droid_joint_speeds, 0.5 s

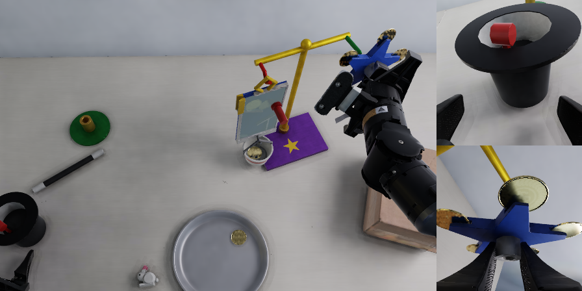R joints 16 82 -60 -76 31 15, 430 -254 317, 91 -18 -36, 27 -38 88, 24. L joints 94 121 -19 96 -61 19, 184 452 39, 89 -8 -45, -18 -97 -18, 97. Camera 2 -2 862, 47 2 -88, 2 -100 -1

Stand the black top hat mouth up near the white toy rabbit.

[0.00, 0.00, 0.00, 0.00, 0.00, 0.00, 0.88, 0.00, -0.01, 0.00, 0.01, 0.00, -0.01, 0.03]
